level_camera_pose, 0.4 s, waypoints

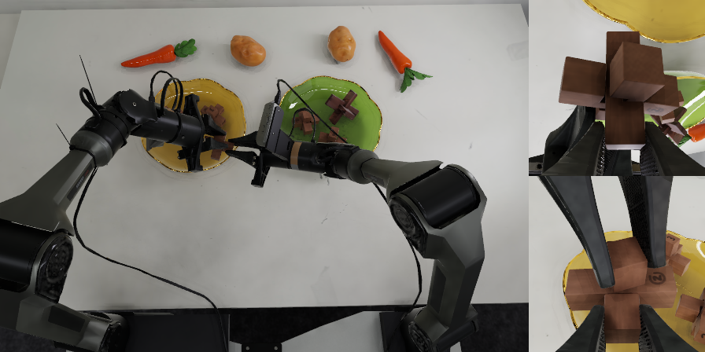R -64 735 352, -92 30 26, 23 -14 96, 17. L -91 704 356, 59 78 20, -7 -20 98, 17. Camera 850, 0 93 37, 100 0 0
R484684338408530526523486596017 L477676339559578520493480598017

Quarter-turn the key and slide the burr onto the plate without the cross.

R483684338406533508502482598003 L477677338559580512503483599002
